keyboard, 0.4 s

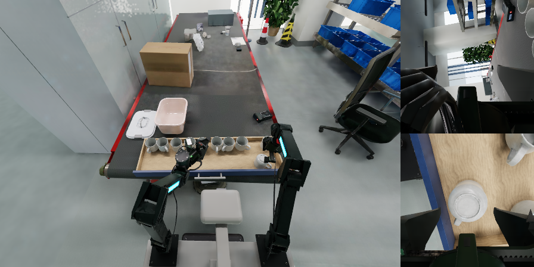R 370 842 512, -12 99 1, 18 1 98, 86. L 20 685 499, 67 -2 74, -12 98 13, 87. Camera 959, -2 77 64, 100 3 0

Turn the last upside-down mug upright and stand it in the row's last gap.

R> d1 f36 w1 l1 x1
